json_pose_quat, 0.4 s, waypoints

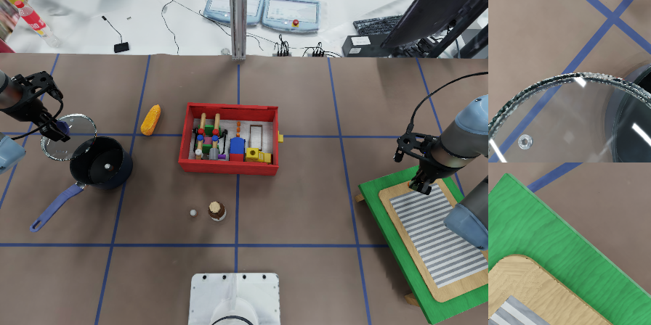R 367 -524 155, -13 -22 -97, 86 -51 0, 20. L 536 540 151, 0 1 -100, -77 -64 -1, 63. Camera 188 -20 788, 36 -1 -93, 0 -100 1
{"right": {"position": [0.367, -0.524, 0.155], "rotation": [0.063, 0.862, 0.490, -0.111], "gripper": 0.020}, "left": {"position": [0.536, 0.540, 0.151], "rotation": [0.004, -0.905, 0.424, 0.002], "gripper": 0.063}}

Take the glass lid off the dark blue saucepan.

{"right": {"rotation": [0.063, 0.863, 0.489, -0.111], "gripper": 0.000}, "left": {"position": [0.562, 0.583, 0.154], "rotation": [0.001, -0.889, 0.459, 0.001], "gripper": 0.023}}
